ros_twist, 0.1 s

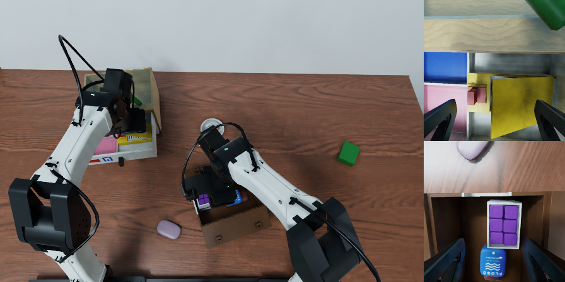R 244 -23 108, -11 27 -96, 95 32 -2, 61. L 433 231 158, 33 14 -93, 17 -98 -8, 77. Camera 18 -35 879, 46 1 -89, 2 -100 -1

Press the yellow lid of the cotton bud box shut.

right_twist: {linear: {x: 0.015, y: 0.003, z: -0.059}, angular: {x: -0.03, y: -0.03, z: -0.02}}
right_gripper: {position: 0.062}
left_twist: {linear: {x: -0.002, y: 0.005, z: -0.067}, angular: {x: -0.02, y: -0.02, z: 0.00}}
left_gripper: {position: 0.078}
